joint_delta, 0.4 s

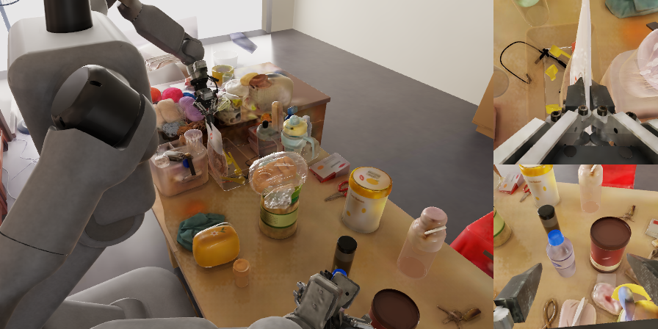R joints -110 64 86 114 23 -24 -58, 297 -456 170, 74 31 -60, 38 -92 0, 88. L joints 134 27 -58 -75 -48 -31 54, 404 379 85, -2 -57 -82, -100 9 -4, 5. Camera -39 -689 760, 39 70 -59, 87 -49 0

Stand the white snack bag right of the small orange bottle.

L417467504460500545557495
